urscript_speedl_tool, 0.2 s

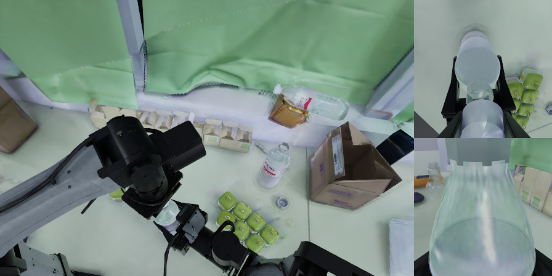R -62 686 187, -82 9 56, 56 -3 83, 62. L -67 569 187, 7 100 5, 58 -8 81, 31. Camera 814, 5 86 51, 100 -5 0

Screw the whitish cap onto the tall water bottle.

speedl(in_tool([0.011, 0.000, -0.001, 0.01, 0.09, 0.01]), a=5) # right
rq_move(197) # right
speedl(in_tool([-0.002, -0.001, 0.004, 0.00, 0.00, 0.00]), a=5) # left
rq_move(191) # left
